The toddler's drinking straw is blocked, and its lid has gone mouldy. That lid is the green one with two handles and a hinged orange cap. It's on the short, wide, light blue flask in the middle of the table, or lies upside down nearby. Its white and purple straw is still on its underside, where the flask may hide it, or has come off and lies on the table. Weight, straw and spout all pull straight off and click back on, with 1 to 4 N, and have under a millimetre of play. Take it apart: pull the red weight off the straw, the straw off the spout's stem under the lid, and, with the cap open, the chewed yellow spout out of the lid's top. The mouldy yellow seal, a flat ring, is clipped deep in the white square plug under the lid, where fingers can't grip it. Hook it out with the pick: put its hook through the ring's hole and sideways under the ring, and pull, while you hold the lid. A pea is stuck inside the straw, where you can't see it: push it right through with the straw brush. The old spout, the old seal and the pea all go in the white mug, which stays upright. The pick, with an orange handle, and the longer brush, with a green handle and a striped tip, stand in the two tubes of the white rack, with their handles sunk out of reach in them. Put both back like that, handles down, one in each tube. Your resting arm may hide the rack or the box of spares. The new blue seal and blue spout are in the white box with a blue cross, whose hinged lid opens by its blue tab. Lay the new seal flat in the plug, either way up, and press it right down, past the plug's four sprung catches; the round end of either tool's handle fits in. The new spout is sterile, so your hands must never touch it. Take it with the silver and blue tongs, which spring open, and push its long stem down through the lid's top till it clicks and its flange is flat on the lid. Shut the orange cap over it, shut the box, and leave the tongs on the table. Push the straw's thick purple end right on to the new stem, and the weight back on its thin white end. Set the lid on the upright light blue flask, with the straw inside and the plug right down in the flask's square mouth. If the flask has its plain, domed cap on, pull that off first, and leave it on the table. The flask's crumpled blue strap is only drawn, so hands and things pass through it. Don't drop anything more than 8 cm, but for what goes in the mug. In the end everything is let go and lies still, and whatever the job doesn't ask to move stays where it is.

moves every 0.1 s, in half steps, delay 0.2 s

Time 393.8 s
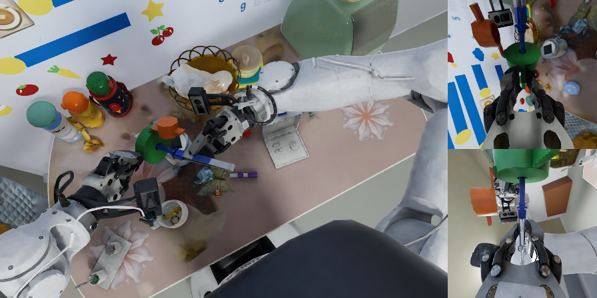C575 R480638283422493437518592466013e590597305 L451639284533557575501579439009e401612162

R488504505
R488504505
R488504505
R488504505
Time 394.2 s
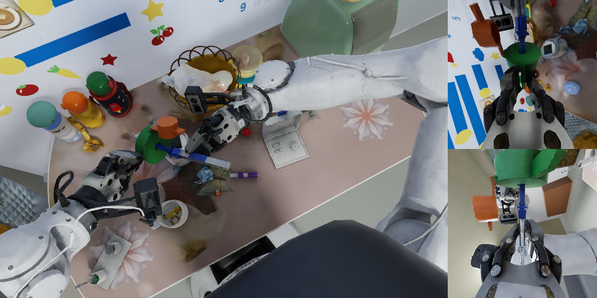C575 R477638284422493437518592466013e587598306 L451639284533557575501580439009e401612162

R488504505
R488506505
R491504504
R490504506
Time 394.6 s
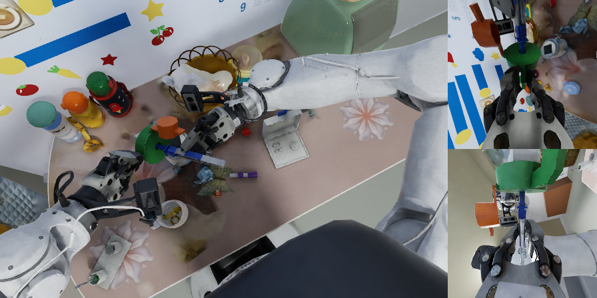C575 R475639285422493437518592466013e585598306 L451639284533557575501580439009e401612162

R487504507
R488504505
R488504505
R488506505
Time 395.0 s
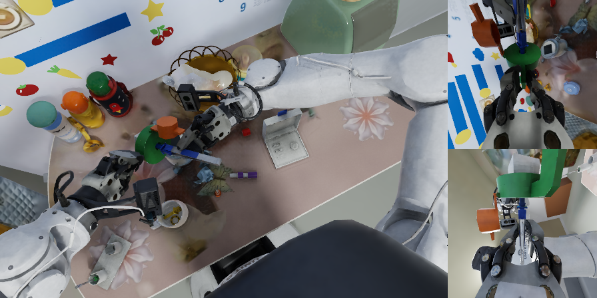C575 R473640286422493437518592466013e582599307 L451639284533557575501580439009e401612162

R491504504
R494504504
R491502504
R491504504
